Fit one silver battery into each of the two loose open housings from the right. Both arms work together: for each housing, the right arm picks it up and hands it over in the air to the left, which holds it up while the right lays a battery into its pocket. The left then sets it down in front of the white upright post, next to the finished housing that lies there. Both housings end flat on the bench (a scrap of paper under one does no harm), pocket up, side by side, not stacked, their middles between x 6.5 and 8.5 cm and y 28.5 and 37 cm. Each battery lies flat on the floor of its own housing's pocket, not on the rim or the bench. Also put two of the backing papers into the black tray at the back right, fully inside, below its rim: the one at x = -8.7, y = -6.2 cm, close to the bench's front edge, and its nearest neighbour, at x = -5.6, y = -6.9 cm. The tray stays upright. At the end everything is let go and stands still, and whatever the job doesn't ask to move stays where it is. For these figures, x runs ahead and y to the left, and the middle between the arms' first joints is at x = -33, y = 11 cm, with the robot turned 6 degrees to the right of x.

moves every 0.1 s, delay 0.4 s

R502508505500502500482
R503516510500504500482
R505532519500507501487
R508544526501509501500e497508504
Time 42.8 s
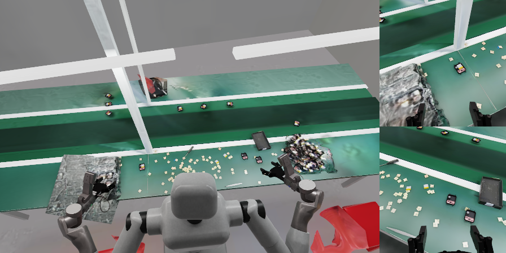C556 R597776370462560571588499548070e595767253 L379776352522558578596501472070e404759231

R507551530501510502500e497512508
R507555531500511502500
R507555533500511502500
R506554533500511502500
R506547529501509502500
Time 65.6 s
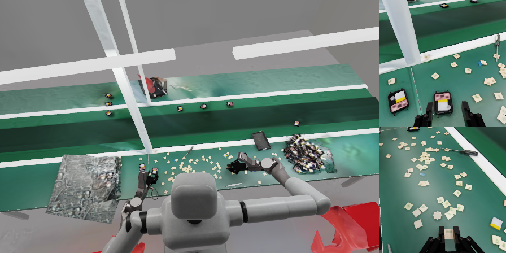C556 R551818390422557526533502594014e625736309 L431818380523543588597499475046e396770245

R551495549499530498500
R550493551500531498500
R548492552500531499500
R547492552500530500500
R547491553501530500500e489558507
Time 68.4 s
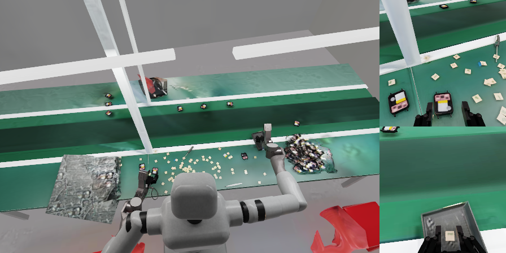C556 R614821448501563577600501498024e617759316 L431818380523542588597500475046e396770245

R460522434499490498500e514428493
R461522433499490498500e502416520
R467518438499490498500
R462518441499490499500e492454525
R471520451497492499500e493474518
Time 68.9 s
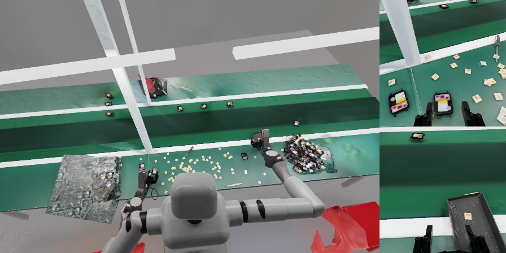C556 R601816432493558581600502507051e623743309 L431818380523542588597500475046e396770245

R485513470497495499500
R493507486
R498503495
R501501498
hold
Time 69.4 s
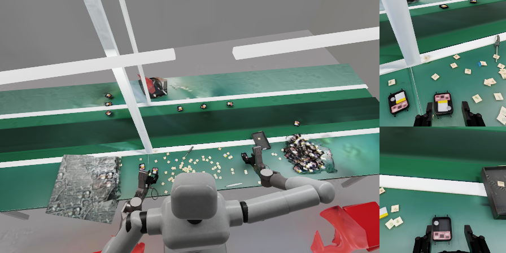C556 R585822408483557580598500520051e623720315 L431818380523542588597500475046e396770245

hold
hold
hold
R499506503
R497510508
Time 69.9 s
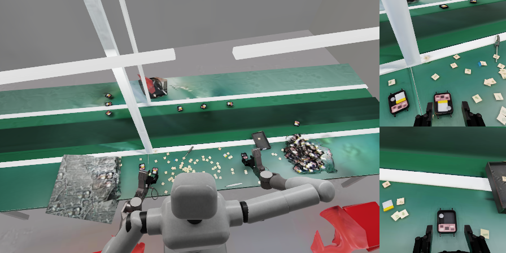C556 R584823406482558580598500521051e623720316 L431818380523542588597500475046e396770245

R498512509
R498511508
R500509505
R501507503
R501504501501501500478
R501501501501501500478
R501500501500500500485
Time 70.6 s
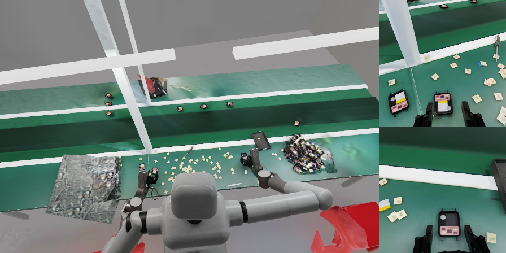C556 R583828409482558579598500522051e624730311 L431818380523542588597500475046e396770245

R501500501500500500493
R501500501500500499493
R501500500500500499493
hold
hold
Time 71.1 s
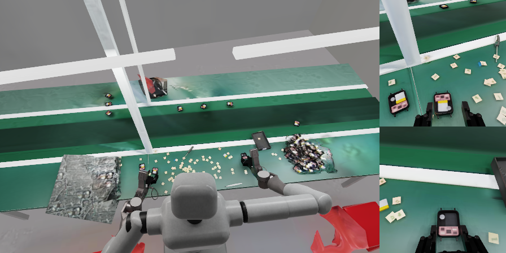C556 R583829409482558580598500521038e625733309 L431818380523542588597500475046e396770245

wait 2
R499491500 L509499502500505500506
R497481499 L517499504500510501506
R475478494500488500490 L532498506499519501500
R456481489500476499490 L544497508498526502500
R443486486500470499490 L549495511499530502500
R436490485500468500490 L551494513500532502500
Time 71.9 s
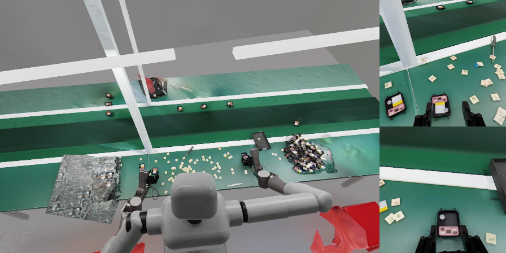C556 R583825409483558580598500520038e624729311 L434817381529542586595500468051e393771249

R433492484500467500490 L551494514500532503500
R439493486501470500490 L551494514500531503500
R464495493501482501490 L529495511501518501500
R458500488499479500490 L530494512501518501500
R443499483499470499490 L544497509499527501500
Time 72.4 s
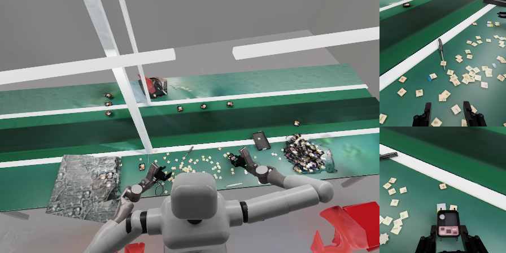C556 R557819403449559563578500563038e622721318 L458816383564545562570499428051e383773267

R431496481500464499490e471491558 L547492514500528501500
R433498481500465499490e469504550 L541492515501524501500
R440497485500470500490 L530494511501516501500e521509544
R445497486500473500490 L521496508500511500500e516505531
R461498491500481499490e489529516 L510499504499505500500
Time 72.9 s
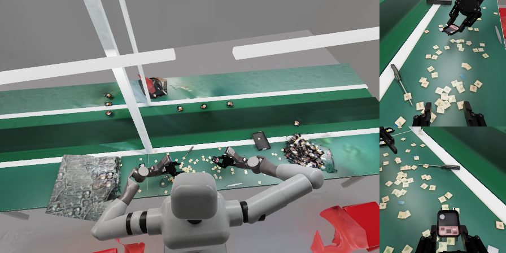C556 R530816397425557533540500591038e617721332 L479814386584548527531499405051e384780293

R473498495500488501490 L503500503
R487500498500495501490
R495500500
hold
hold
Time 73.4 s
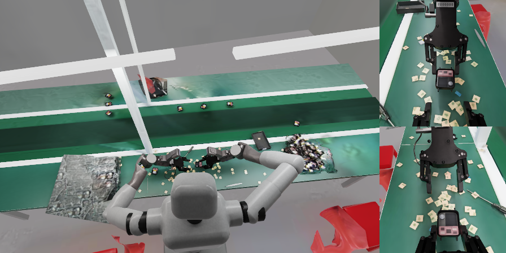C556 R503814390419558495493500600038e606727349 L490812389587549508509500400051e392783311

hold
L508502501
L515503501
L519502501
L518502502
L510501501500500500478
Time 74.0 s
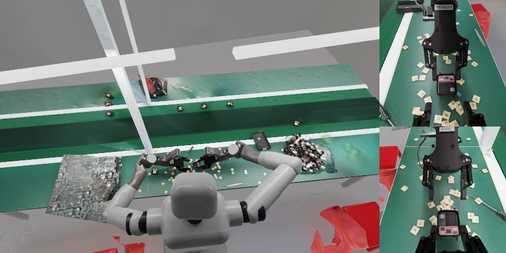C556 R502814390419558494493500600038e606731349 L490813389587549508509500400051e392783312

L503500500500500500478
L500500501500500500485
L500499500500500500493
L500499500500500500493
L500500500500500500493
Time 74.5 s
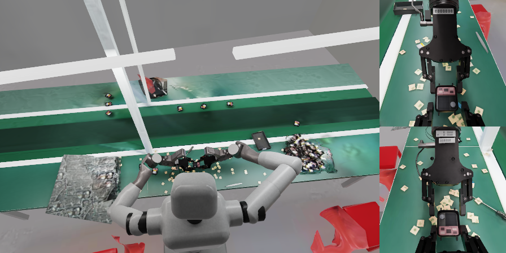C556 R502814390419558494493500600038e606731349 L497814389587549507509499400041e396785314

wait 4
R500500500500500500514
R500500500500500500510
R500500500500500500507
hold
hold
hold
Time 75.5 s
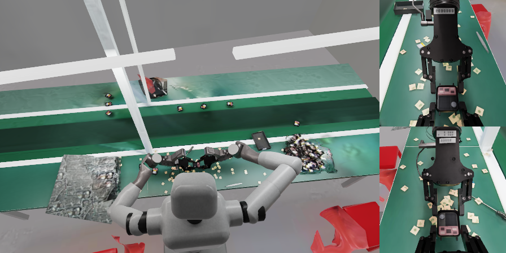C556 R502814390419558494493500600046e607731348 L497814389587549508509499400037e396785314

R512500502
R523500503
R540505513500511500480
R550509520500522501480e523493470
R555514523500530501487e525494464
R554514524500533501500
R553514524500534502500
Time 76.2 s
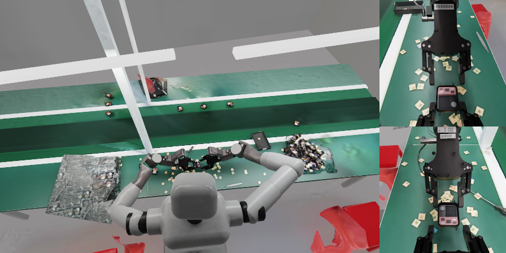C556 R508814391418558496495499600043e609731345 L497814389587549508509499400037e396785314

R553515523500534503500
R548515519499531502500
R543514516499528502500e504498491
R529510511499519502500e500495501
R518507507500512500500
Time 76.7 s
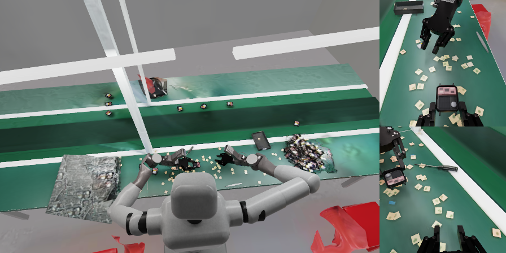C556 R535820405427555541548498588028e619731329 L497814389587549508509499400037e396785314

R507501505501505500500
hold
hold
hold
hold
